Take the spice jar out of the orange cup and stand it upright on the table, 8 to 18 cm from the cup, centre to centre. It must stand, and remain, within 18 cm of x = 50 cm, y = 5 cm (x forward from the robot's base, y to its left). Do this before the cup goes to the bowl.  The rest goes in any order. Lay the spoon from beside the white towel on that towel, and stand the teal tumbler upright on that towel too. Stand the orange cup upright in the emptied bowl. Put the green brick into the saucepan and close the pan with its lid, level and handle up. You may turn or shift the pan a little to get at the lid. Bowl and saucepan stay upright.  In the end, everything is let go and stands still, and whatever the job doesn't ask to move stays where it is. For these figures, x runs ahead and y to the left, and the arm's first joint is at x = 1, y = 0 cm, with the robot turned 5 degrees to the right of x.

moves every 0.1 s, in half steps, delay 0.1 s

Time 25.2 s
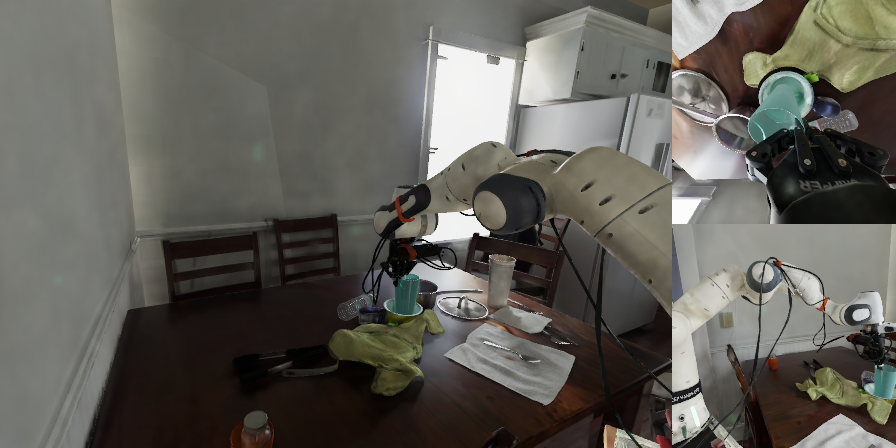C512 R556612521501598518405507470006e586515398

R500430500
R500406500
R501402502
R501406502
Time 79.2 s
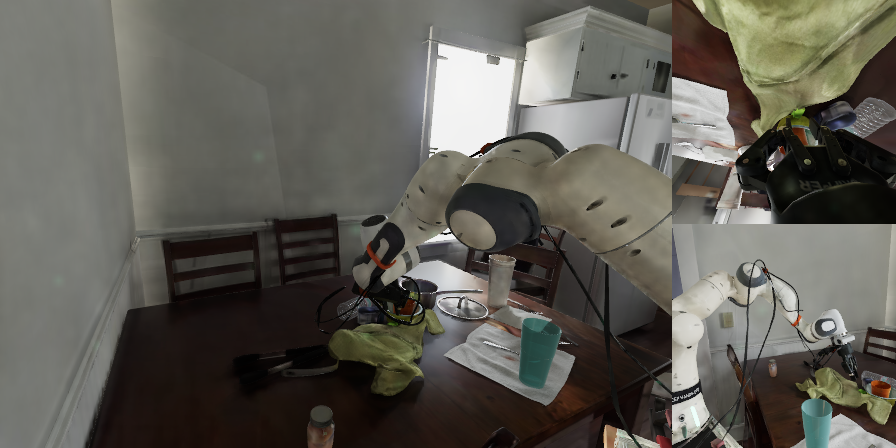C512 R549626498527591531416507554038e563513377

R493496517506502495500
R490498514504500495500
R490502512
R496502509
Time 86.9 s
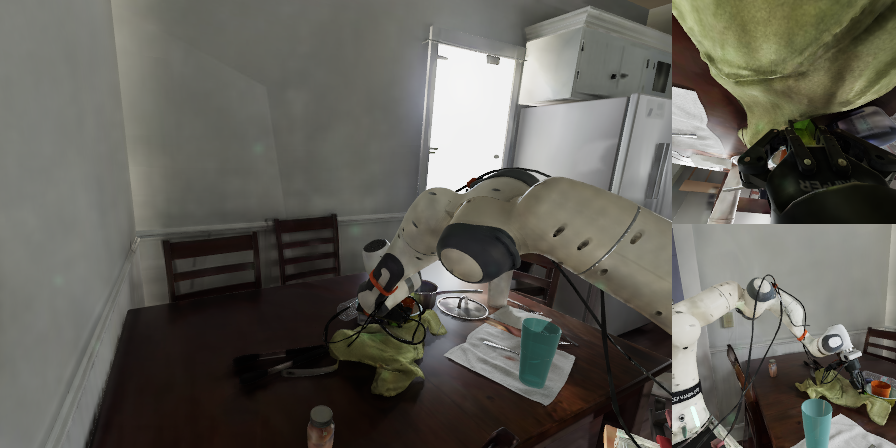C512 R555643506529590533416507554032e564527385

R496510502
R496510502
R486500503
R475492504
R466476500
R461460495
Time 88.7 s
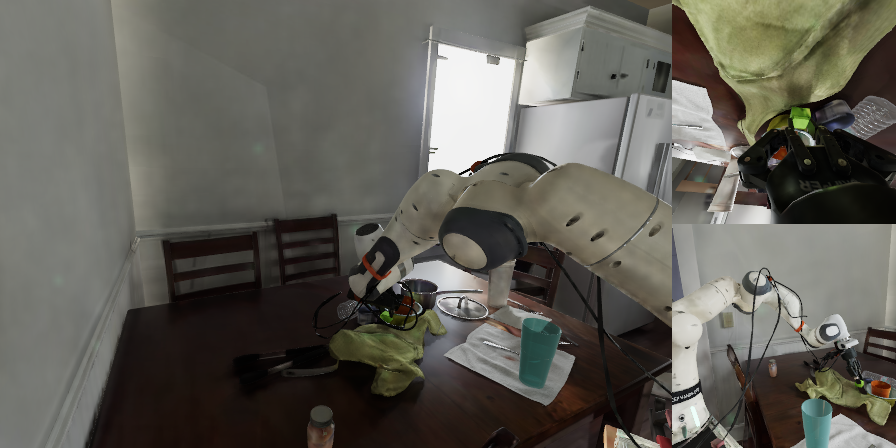C512 R547630504528590534415507553032e562520381

R503488489
R503496496
hold
R502504504
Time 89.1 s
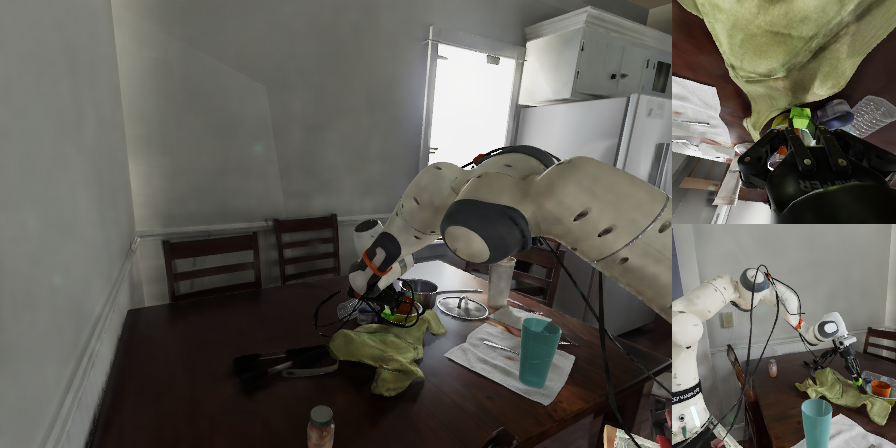C512 R547629502529590533416508554032e562518379

R500504504
R498504505
R497502506
R497502506
R497502506
R497502506
R497502506
R504480516503492501490
R510456524504486500490
R521436536505476502490
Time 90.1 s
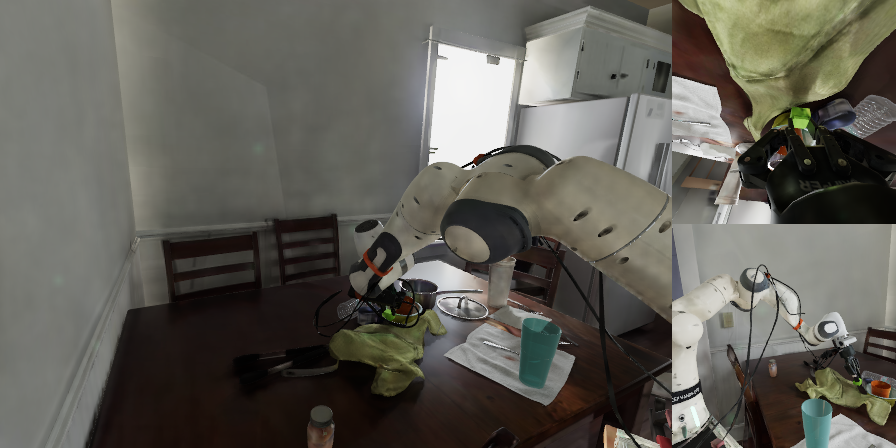C512 R548627503530589534416507553031e563517380

R529424543506470503490
R543432548505466504490
R553442549505464504490
R555464553504464503490
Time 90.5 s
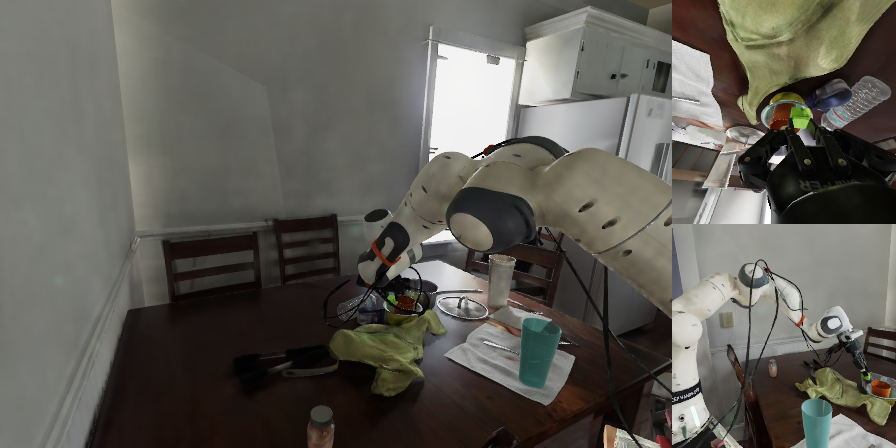C512 R553617512524587542409505542031e567513382

R553482554502466504490
R551494555504466503490
R548498558505466504490
R548498563505466504490
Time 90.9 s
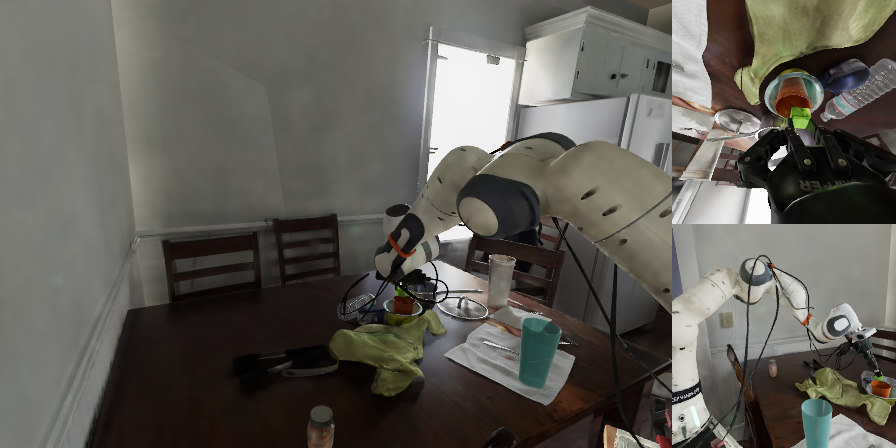C512 R561615521518586547405504530031e573511387

R548494565505466504490
R546492571506466503490
R546490575508466503490
R544494576508468503490
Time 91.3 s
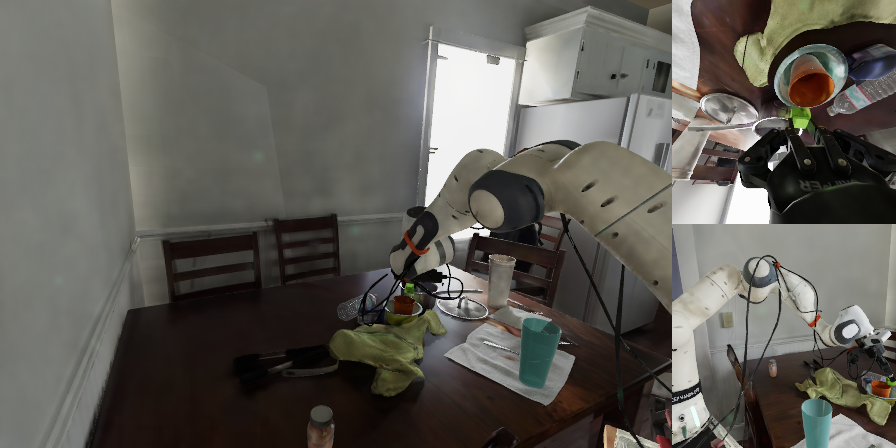C512 R570616530510586551401502517031e583512395

R545498578507468501490
R546506580509468500490
R544512581509470500490
R532516567509476500490
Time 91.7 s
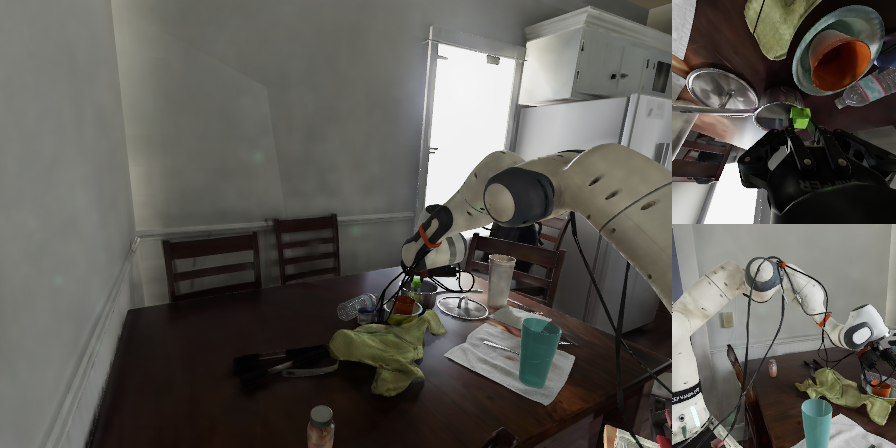C512 R578615539502585553400500503031e593514401

R527516560509478500490
R519516553509480500490
R516514548509482500490
R512512541507486501490
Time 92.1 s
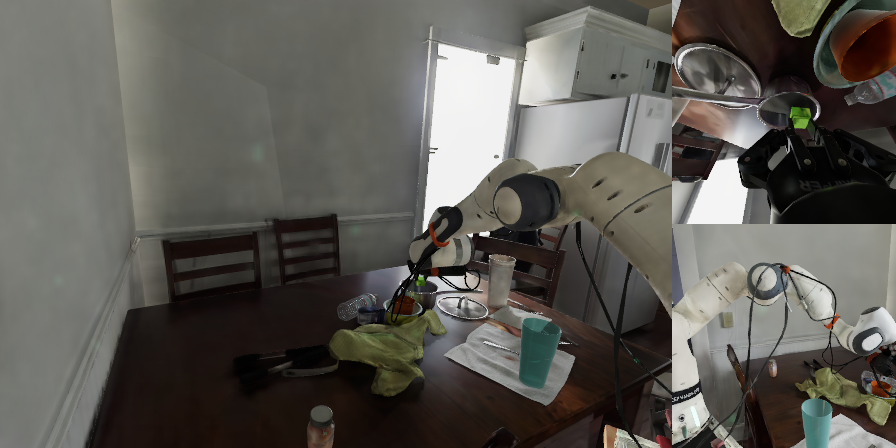C512 R583616547496583555400500493031e602519406

R512512536507488501490
R510512533506488499490
R511514530506488499490
R512514528506490499490
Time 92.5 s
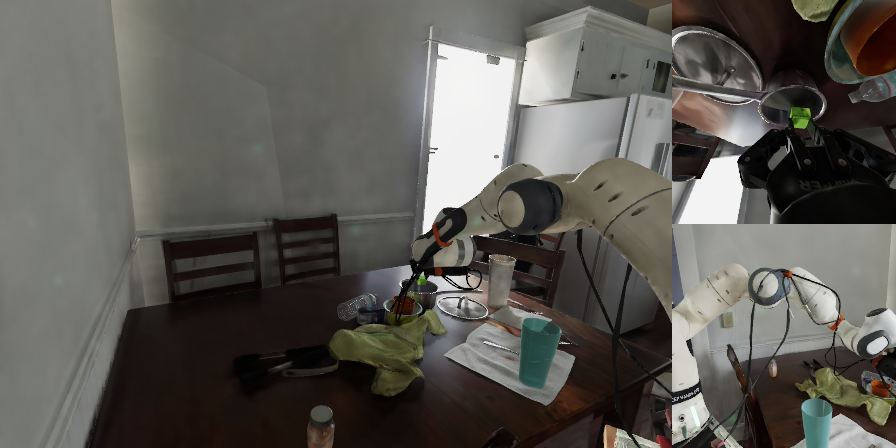C512 R585616550494583556401499490031e605522408

R512514528506490499490
R514512527506490499490
R509512522504490498490
R507512519504492498490
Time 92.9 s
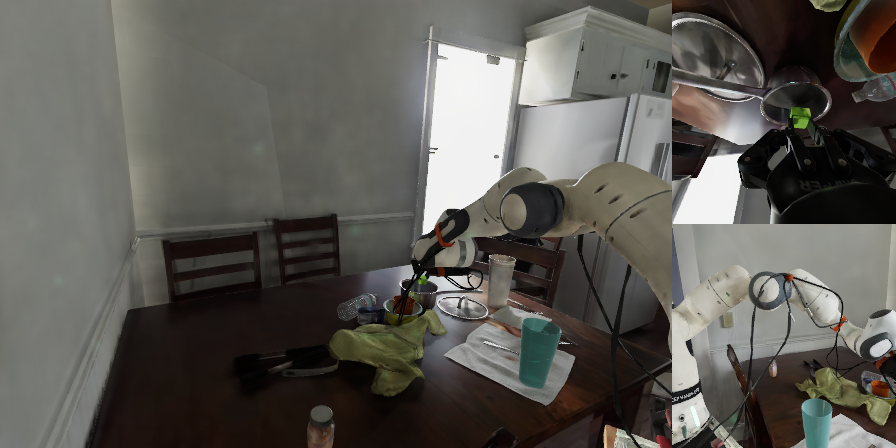C512 R587617552492582557401499487031e607524409

R503512514504494498490
R501512511
R500510509
R502510508
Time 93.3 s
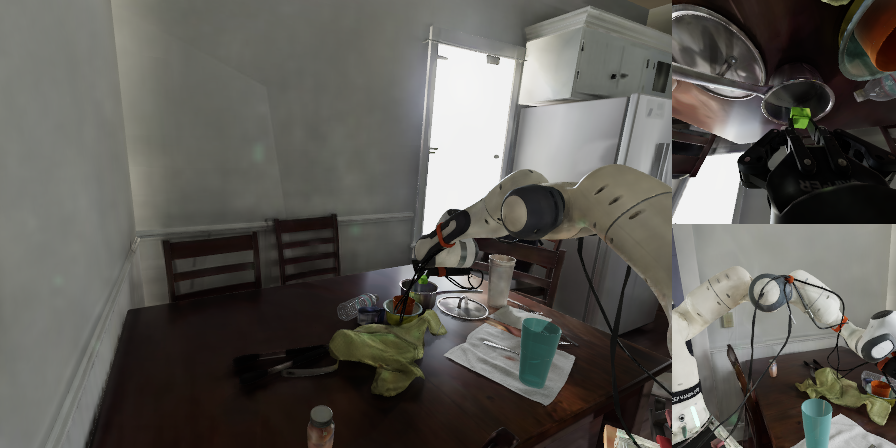C512 R587617553491582557401499486031e608525410

R504510507
R503508505
R502504504
hold
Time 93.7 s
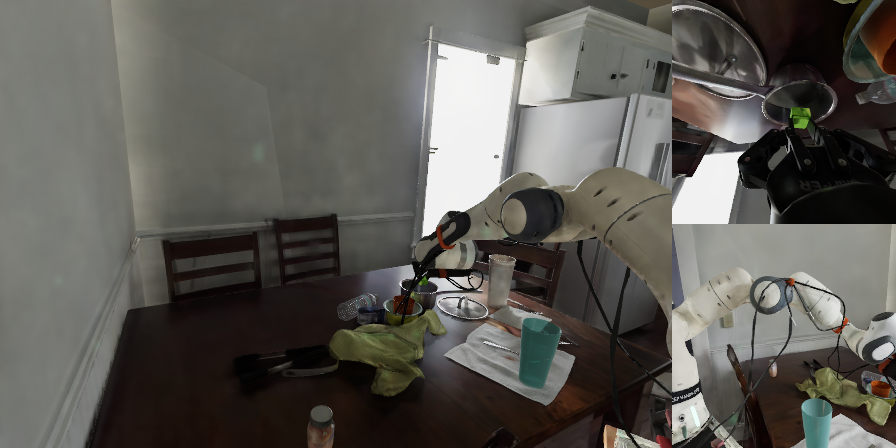C512 R587618554491581557401500484031e608527410

R498496501
R498496501
hold
hold
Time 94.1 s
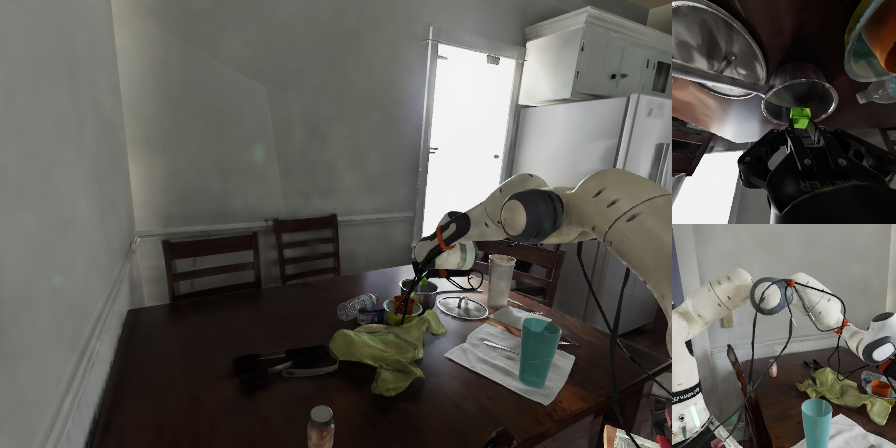C512 R587618554491581558401500484031e608528410

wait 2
R497518504
R495538512
R493556517
R491566521
R491558521
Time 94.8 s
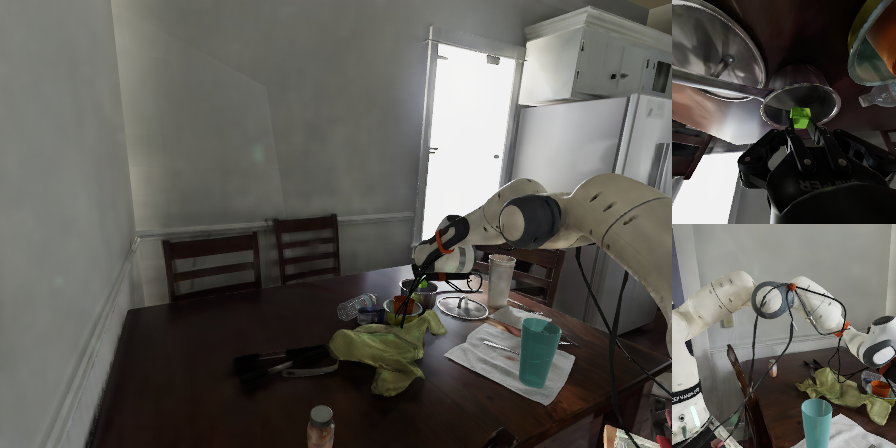C512 R587624555491581558401501484031e608532411

R492550520
R492538520
R493530517
R493522513
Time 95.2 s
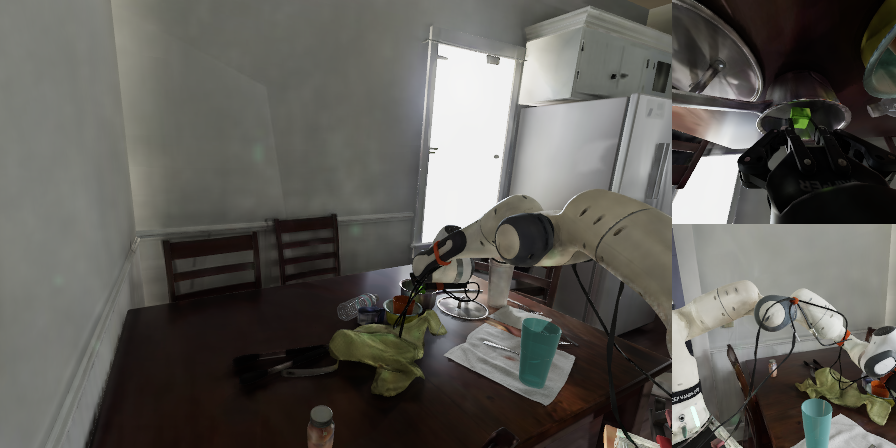C512 R586631557491580559401501483031e608541412

R496520509
R495520507
R497520506
R497520504
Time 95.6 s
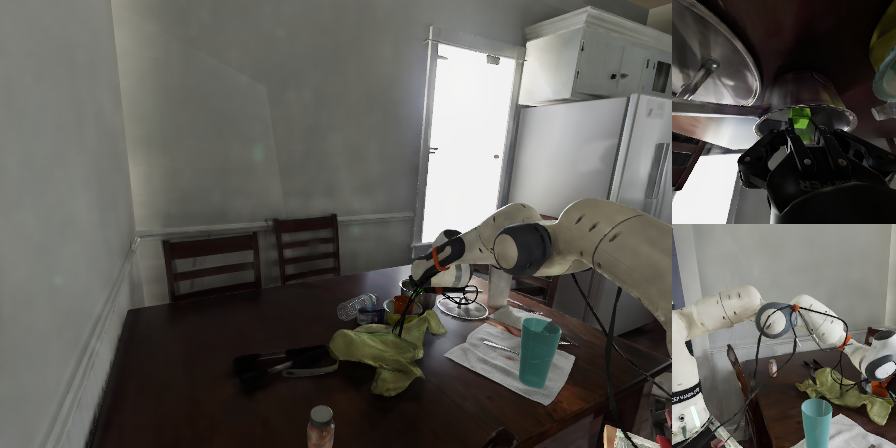C512 R586633558490580559401501483031e608545413

R497522504
R498516501
R498512501
R500506500494502501490
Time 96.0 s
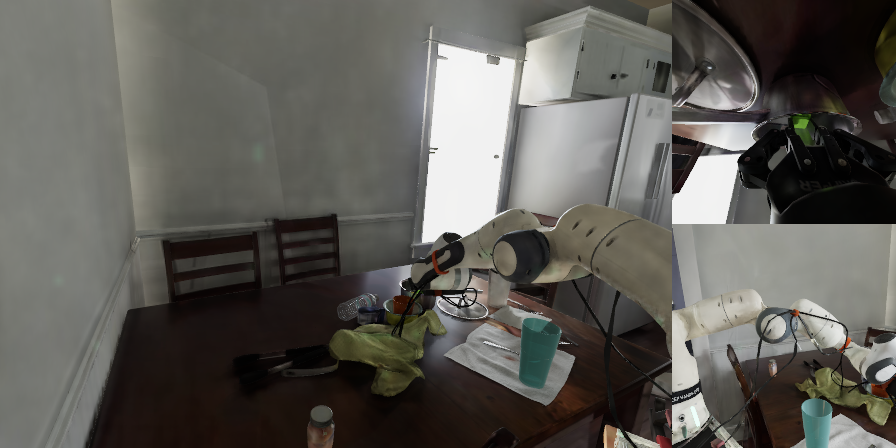C512 R586635559490580560401501483031e608548413

R500504500494502501490
R499502498494502501490
R498504496494502501490
R498504496
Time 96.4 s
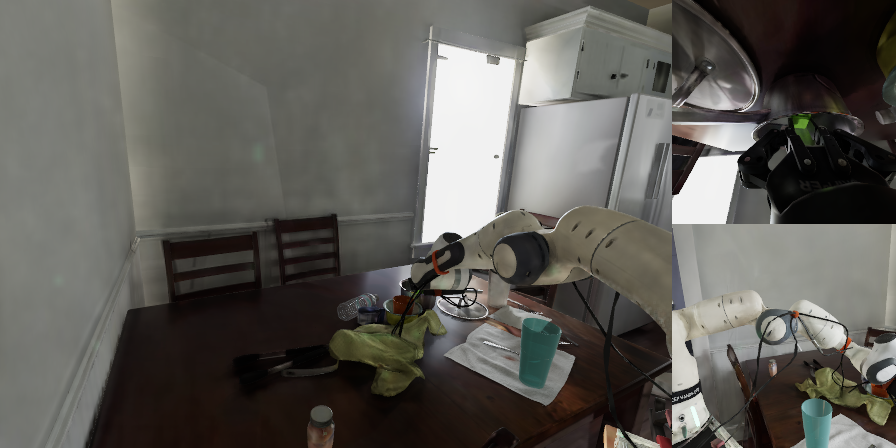C512 R586636559490580559401500483031e608549413

R499504498
R499502498498502501514
R500502500500502500510
R500500500500502500510
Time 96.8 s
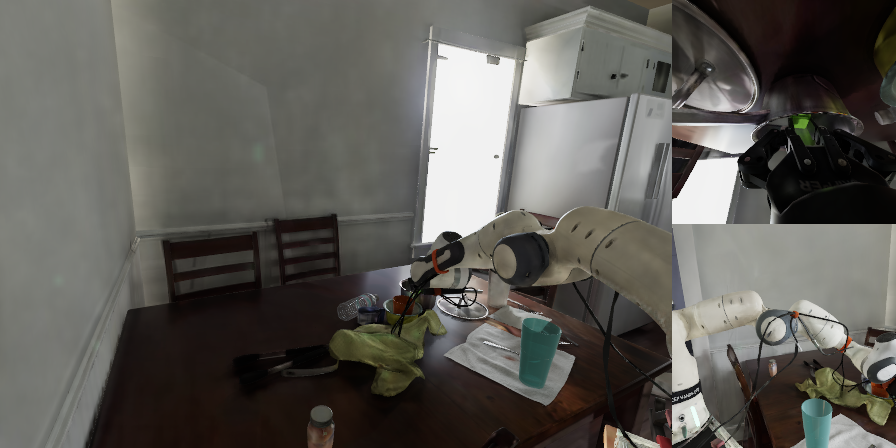C512 R586636559490581558401500483034e608550413

hold
hold
hold
hold
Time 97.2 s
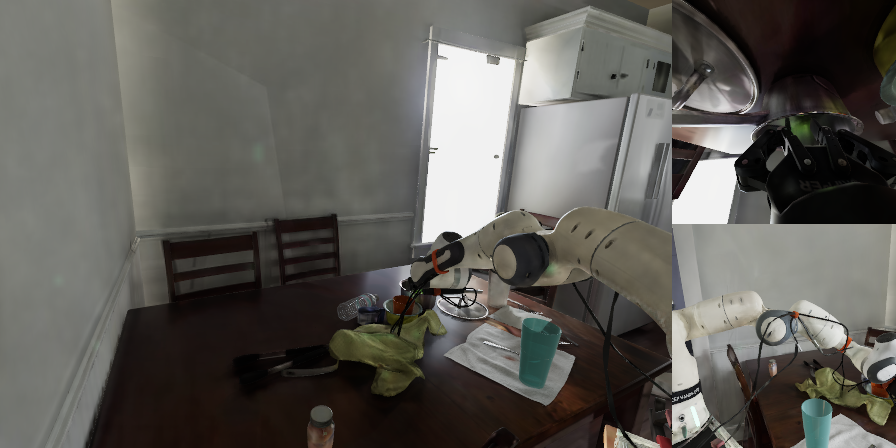C512 R586636559490581558401499484041e608550413

hold
hold
hold
hold
hold
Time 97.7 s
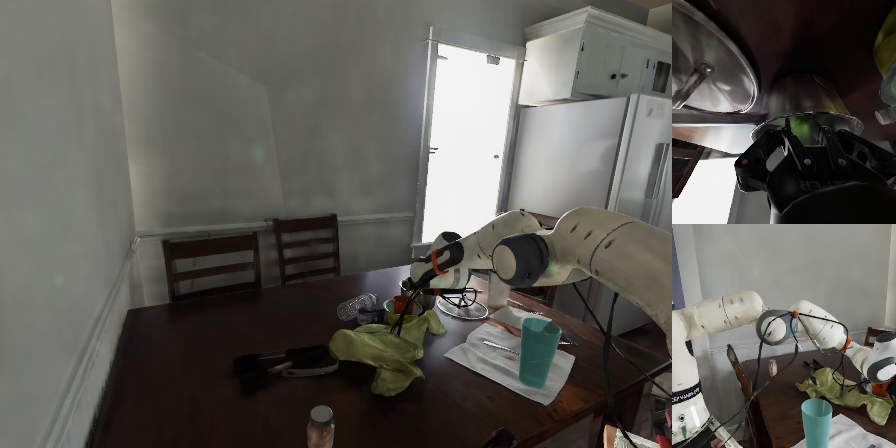C512 R586636559491581558401500484041e608549413

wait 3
R500478491
R502456483
R504420469
R507390453
R516384440
R522388425
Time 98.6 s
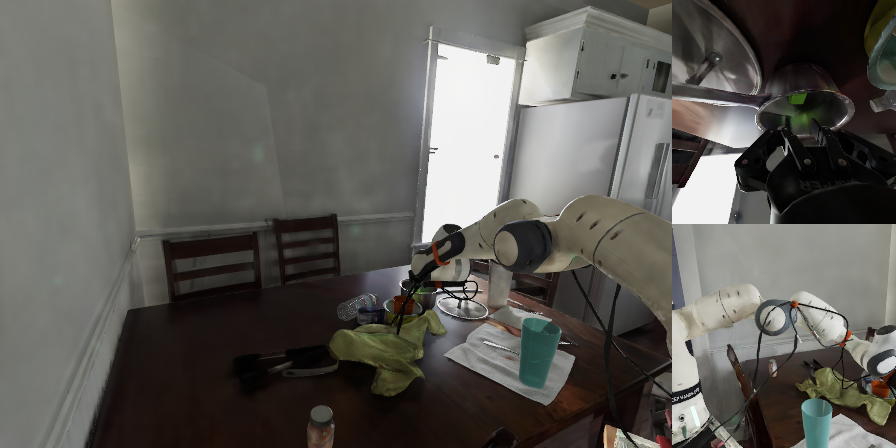C512 R586626559491580559401500485041e608540412

R542418415495506498511
R558446411493512499511
R571474411493516499508
R576490413495518498500
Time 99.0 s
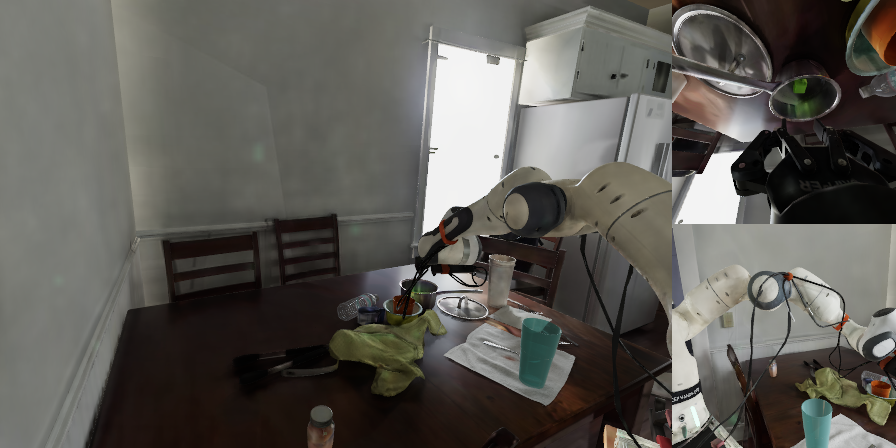C512 R592614553493582558401500489053e609523409

R575498418495520498500
R573498419496520500500
R567494425496520502500
R561492430498518501500
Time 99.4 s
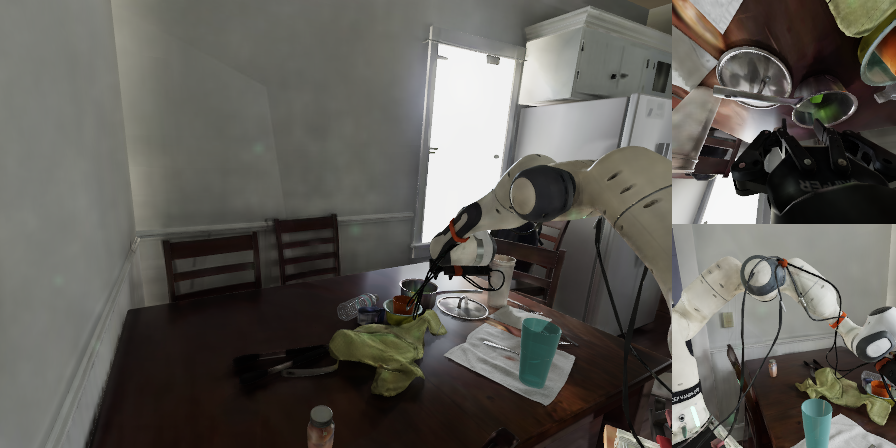C512 R607615544501584555400500501052e609514406

R543490439498514501500
R532490445498510501500
R524490451500508500500
R522490455501508502500
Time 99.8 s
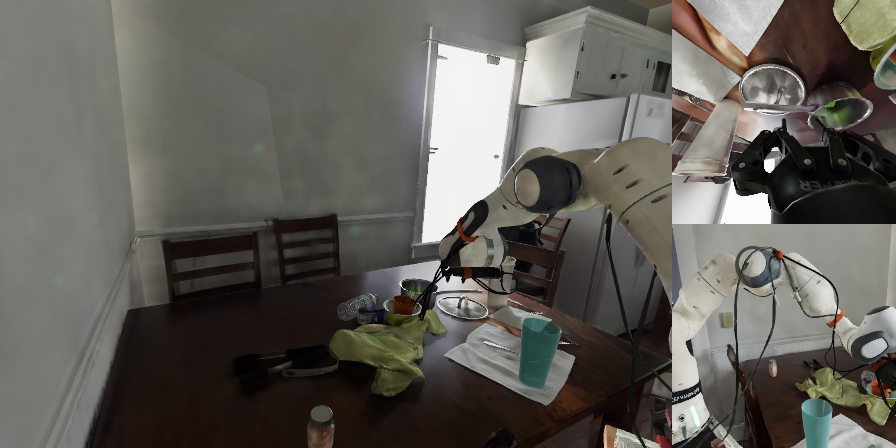C512 R615615539505585553400501509052e610509404

R514490461
R509492466501504502500
R506490468
R507490469502502499500
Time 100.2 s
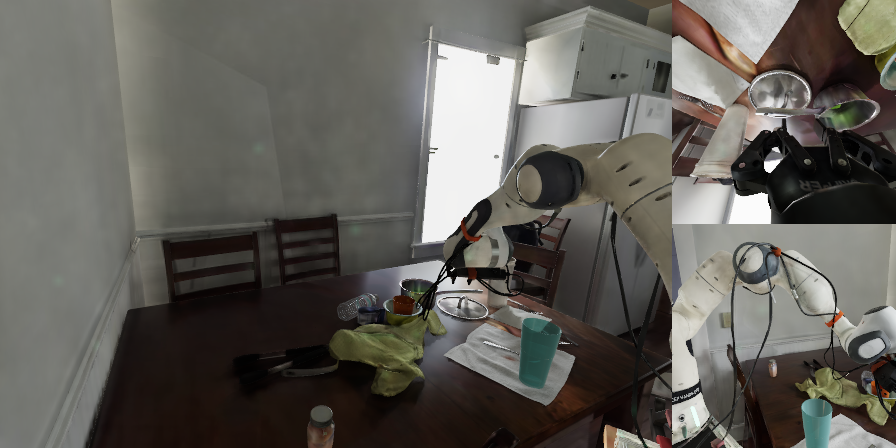C512 R618615537507585552401500512052e610508403

R505490470
R505490470503502501500
R503492471501502502500
R500492473
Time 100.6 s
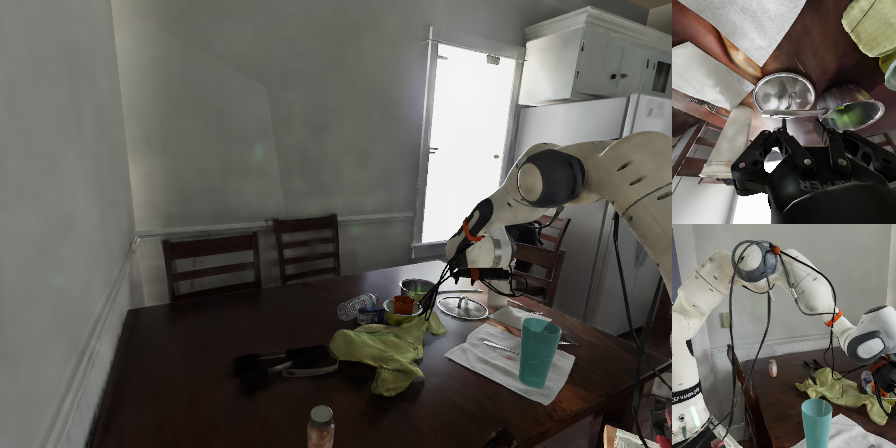C512 R620615535508585551401501514052e610507402

R497490477
R493490479
R492490480
R490492480
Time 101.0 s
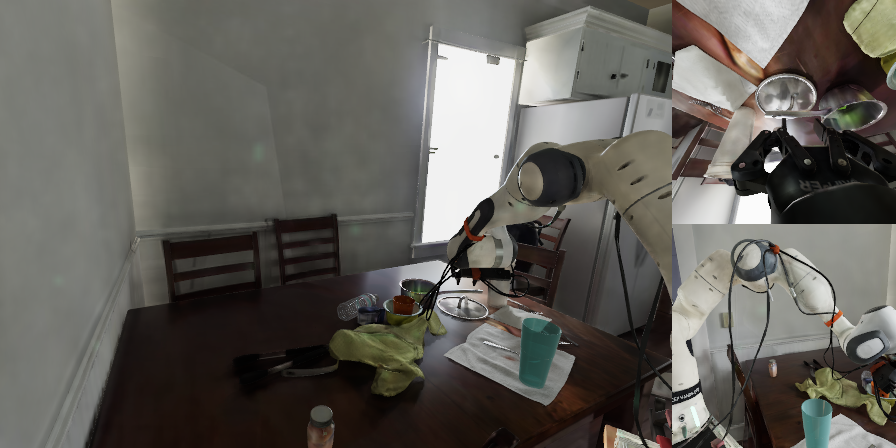C512 R621615534509586551401501515052e610506402

R490492480
R490494480
R492496484
R494500489
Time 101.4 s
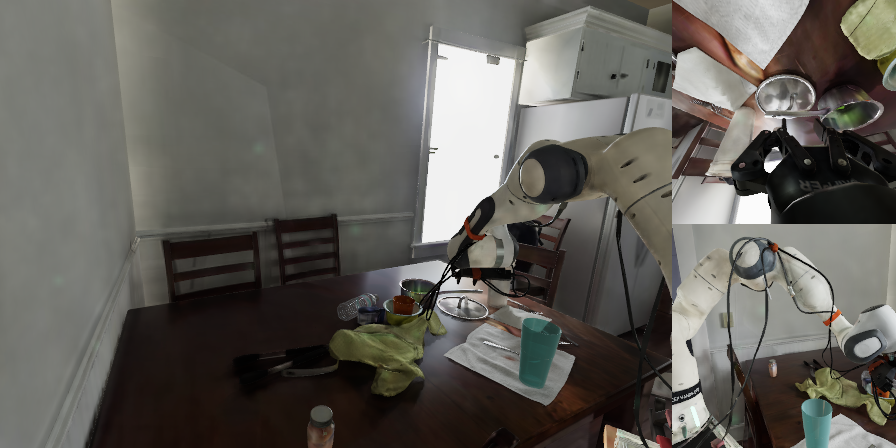C512 R621614533508585552401500515052e610505401

R497500495
hold
R502502504
R501502506
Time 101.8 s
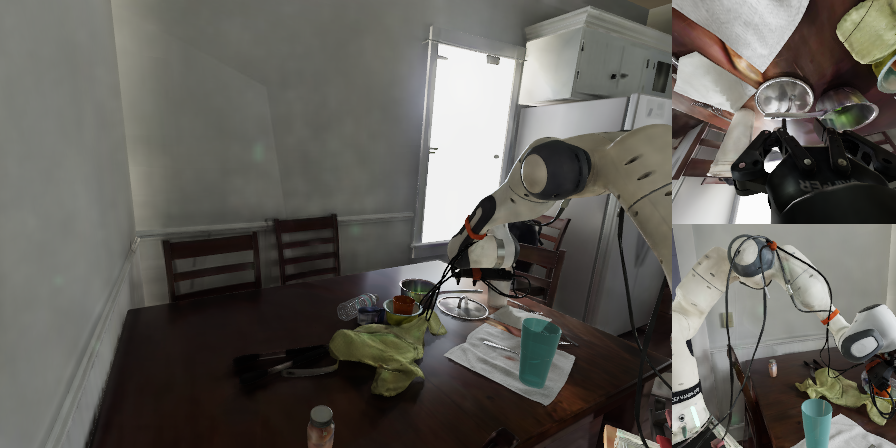C512 R620614531508585552401500515052e610503400

R501502506
R501502506
R503502505
R503502505
R501502506
R501502506
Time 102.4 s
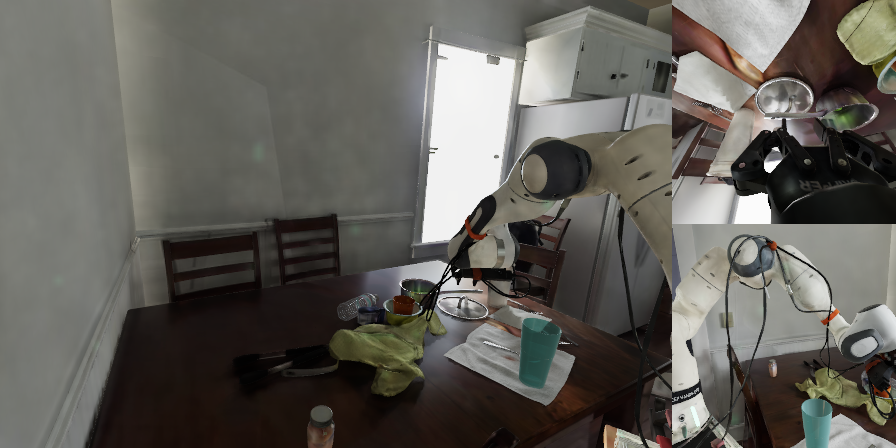C512 R620614531508585552401500515052e610503400

R501500506
R499500507
R501526506
R501550506
R502578508
R506596511
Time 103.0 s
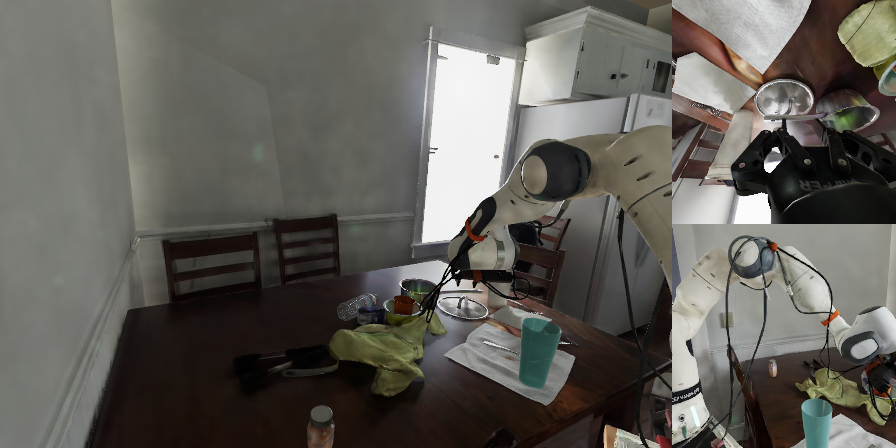C512 R620617531507586551401500514052e610505401

R507602519
R508598525
R512570541506500499500
R514544553508500498500
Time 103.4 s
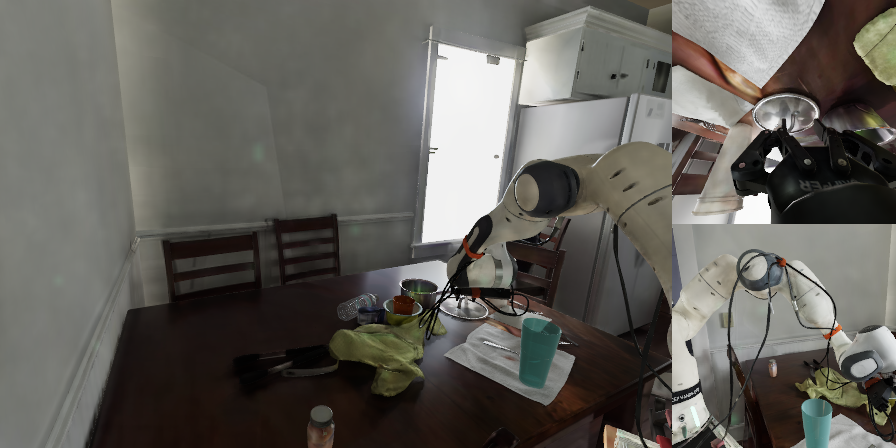C512 R621631531507586551401500514052e611513406

R517518563508500498500
R519504567508500498500
R520500569506500499500
R521502566
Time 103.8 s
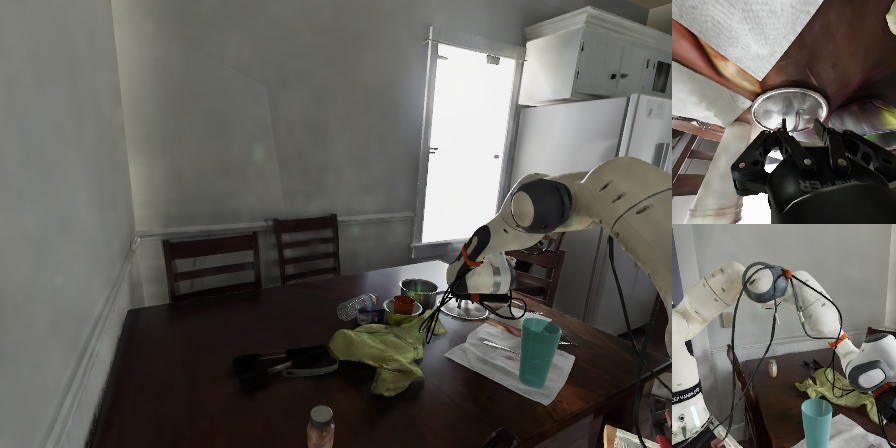C512 R624633539508583555401500515052e613521409

R519506562502500499500
R514506558
R510508549502500499500
R505508540
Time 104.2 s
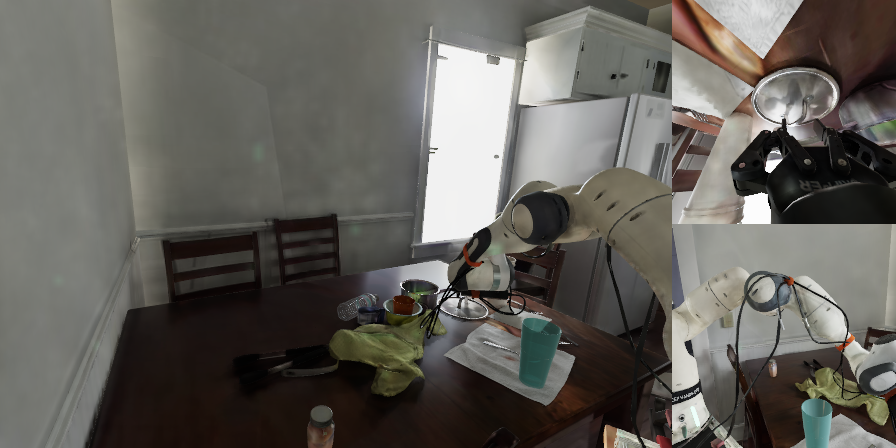C512 R628632547509582557401500515052e615528411

R502510535
R501510529
R502508526499498498500
R504508525
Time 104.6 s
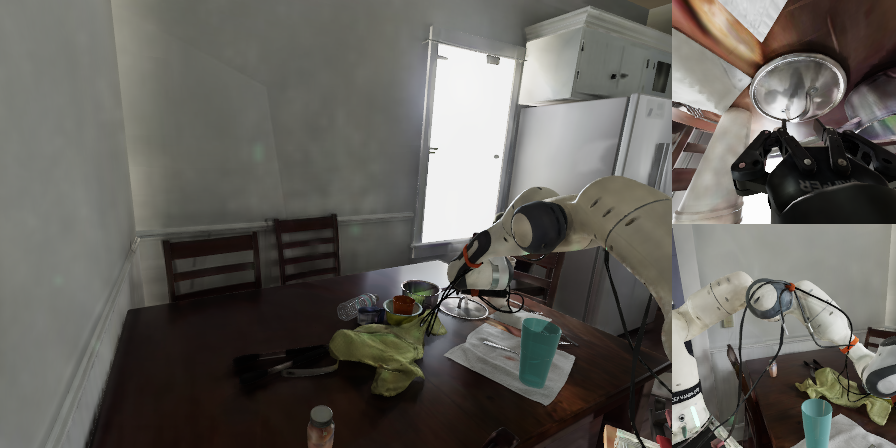C512 R629632551509581558401499515052e616532412

R503508523
R501508520
R498508514
R496508509
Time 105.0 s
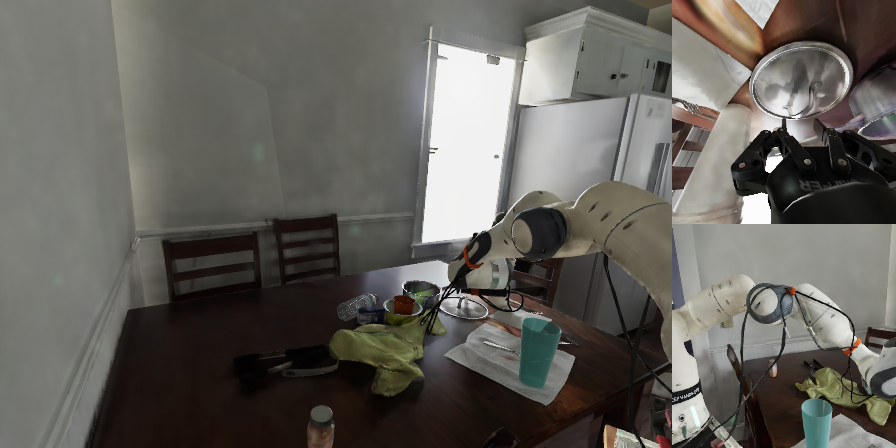C512 R630632554509580559401499515052e617534413

R496510505
R495510503
R496508502
R498506501
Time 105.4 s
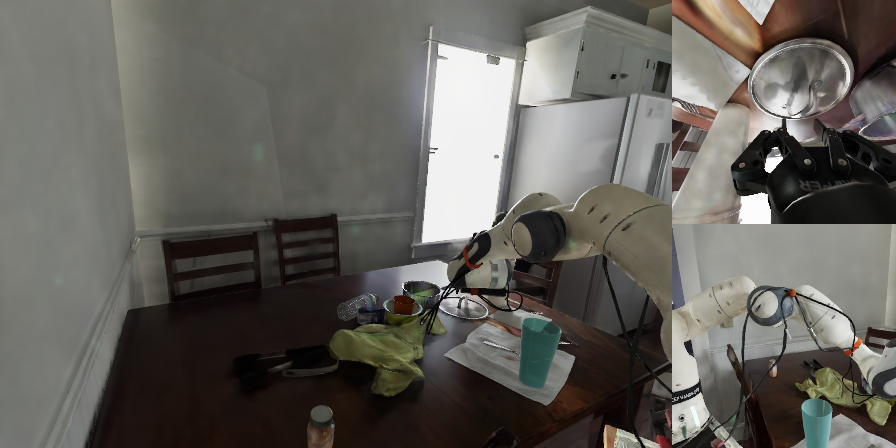C512 R630633554508581558401499515052e617536413

hold
hold
hold
hold
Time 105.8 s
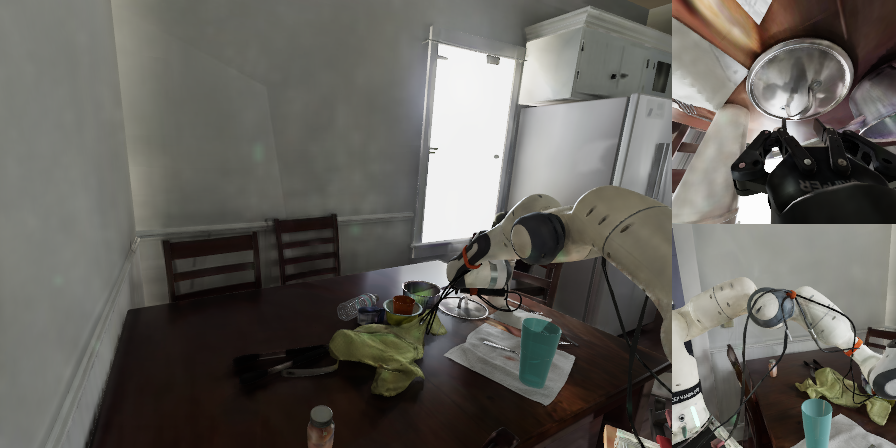C512 R629633555508581558401500515052e617537413

hold
hold
hold
hold
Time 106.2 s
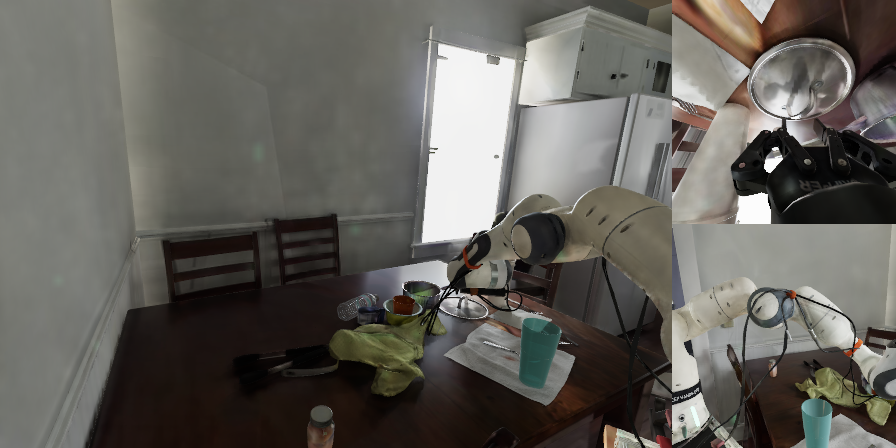C512 R630633555509581558401500514052e617537413

hold
R495512491
R496524484
R497532486
R500536491
R502528499
R502520508
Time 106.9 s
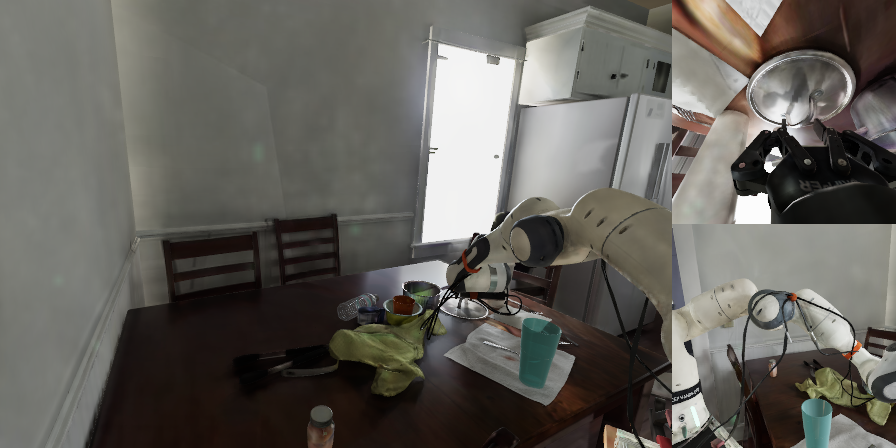C512 R629639553509583556401501514052e617539413

R501508511505502502500
R500502513507502501500
R501498511505502502500
R501498511505504502500
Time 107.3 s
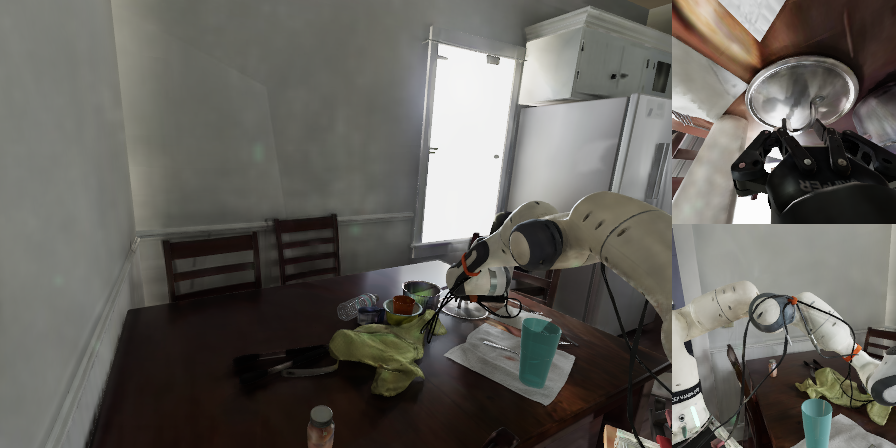C512 R629640553509583556401501513052e617540414

R502498508505504502500
R502498508505504502500
R501498506505502502460
R500498504505502502460
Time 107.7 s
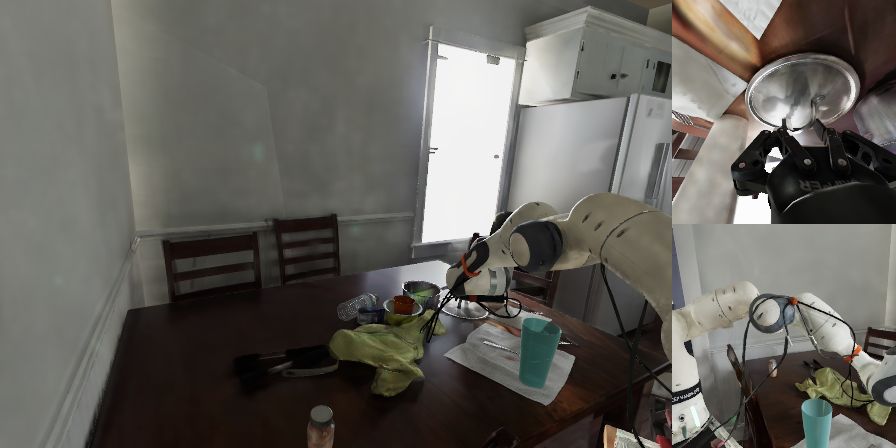C512 R629640553509582556401501514051e617541414

R500500504503500501460
R499500503503500501461
R500500500500500500472
R499502498500500500481
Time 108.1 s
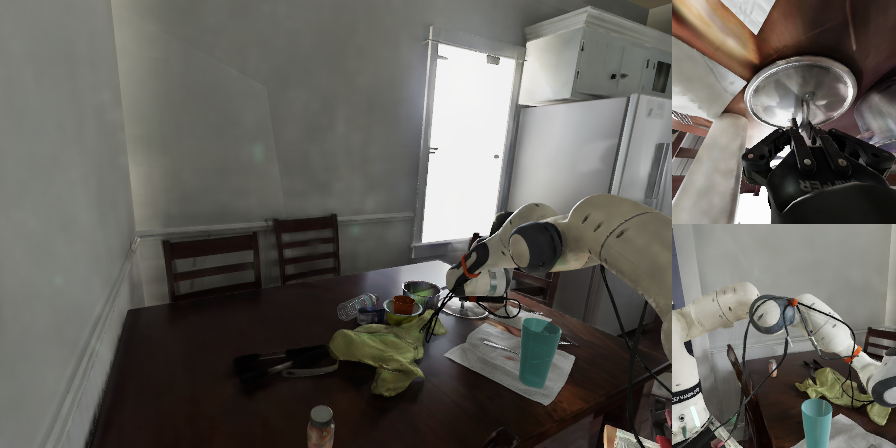C512 R629639554509581558401500515016e617542414

R499502498500500500487
R499502498500500500487
R499502498500500500487
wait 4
R503482492
R505462484
R514454461
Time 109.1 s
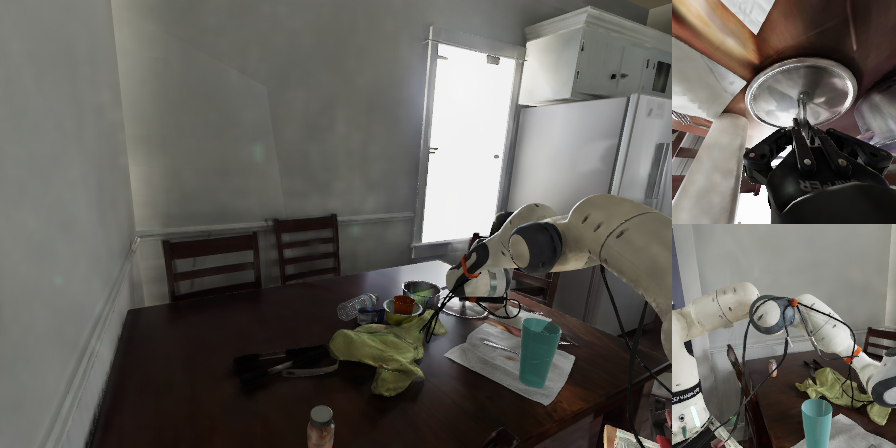C512 R630639554509581558401500515013e617540414

R521446437
R526442416
R526440403494498501490
R524440395494496501490
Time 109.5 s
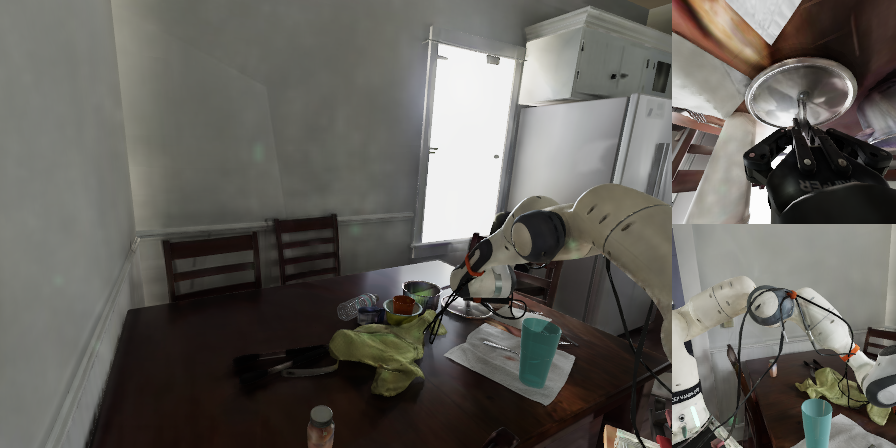C512 R633636550511579560401500517013e617534413

R521438390494494501490
R517428394494494501490
R514418398494494501490
R506398416494494501490
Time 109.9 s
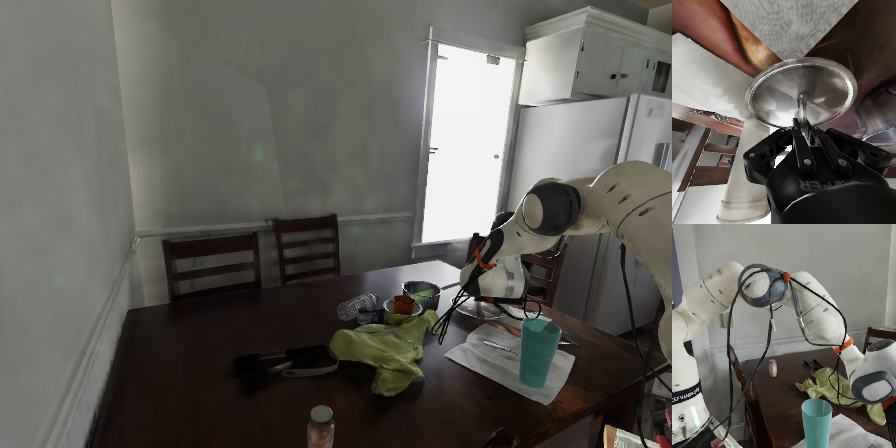C512 R639631538511580559402500518013e620519409

R501382432496492500490
R496386448496492500490
R491400457496492500490
R491432462494494501490
